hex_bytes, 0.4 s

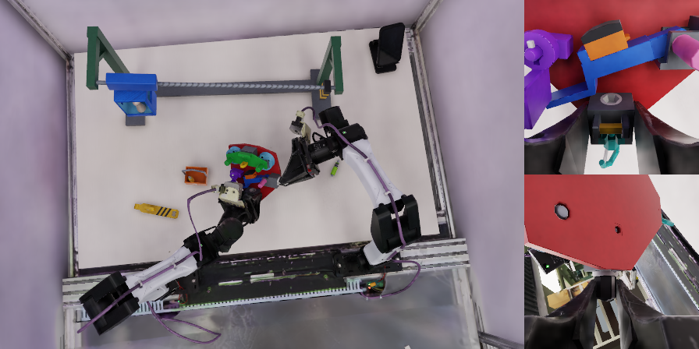R 71 1177 213, -89 34 -30, 37 93 -7, 20. L -19 1248 184, 38 34 86, 90 -36 -26, 38. Camera 1391, 1 98 19, 100 -1 0

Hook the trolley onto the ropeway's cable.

7F7803806800800800FFF7FC8057FE8088037FEFFF
